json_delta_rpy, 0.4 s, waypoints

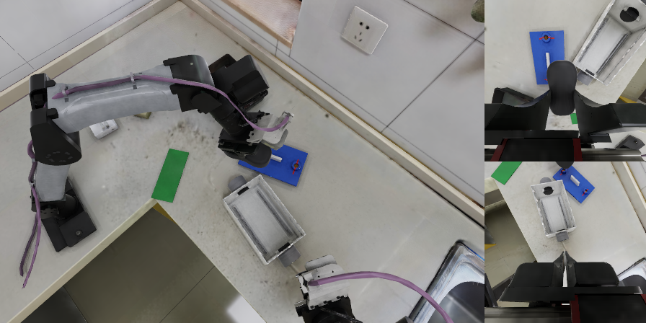R 371 -210 183, 33 70 -64, 94 -33 12, 2. L 466 102 143, 28 -47 -84, -88 -47 -3, 47. Camera 284 -114 725, 24 30 -92, 79 -61 0

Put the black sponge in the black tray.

{"right": {"position": {"x": -0.2, "y": 0.3, "z": -0.1}, "rotation": {"roll": 0.0, "pitch": 0.1, "yaw": 0.0}, "grip": 0.00}, "left": {"position": {"x": 66.8, "y": 138.4, "z": 1.4}, "rotation": {"roll": -0.5, "pitch": 1.1, "yaw": 29.2}, "grip": 0.46}}
